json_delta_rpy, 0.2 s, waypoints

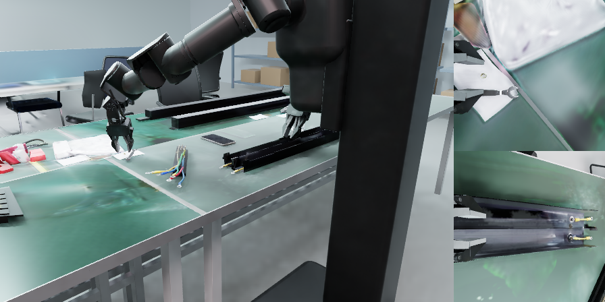R 189 -168 66, 1 50 -86, 100 -2 0, 30. L 582 344 34, 25 -22 -94, -65 -76 0, 36. Camera -633 963 457, 69 -66 -32, -69 -72 0

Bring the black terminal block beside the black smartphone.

{"right": {"position": {"x": 0.3, "y": -0.9, "z": 1.3}, "rotation": {"roll": -0.3, "pitch": -0.1, "yaw": -0.1}}, "left": {"position": {"x": 1.4, "y": 0.4, "z": 9.2}, "rotation": {"roll": -0.3, "pitch": -0.4, "yaw": 0.0}, "grip": 0.38}}
